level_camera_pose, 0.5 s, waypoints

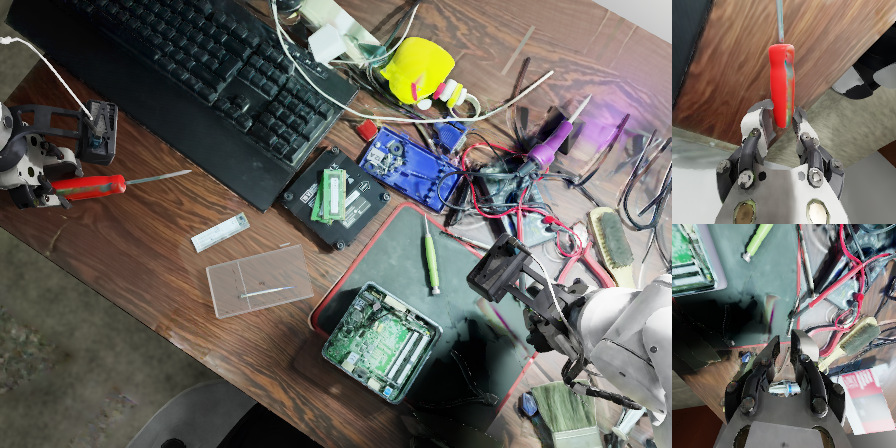R 242 824 98, -16 96 24, 65 -8 76, 14. L -344 816 246, 19 98 -11, 9 -13 -99, 25. Camera 894, 0 97 24, 100 0 0
R560706275484596524565492576014 L414704311519598489509487401025

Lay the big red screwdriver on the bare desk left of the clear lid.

R564709274487598517574498567014 L404709314515599496506495400000
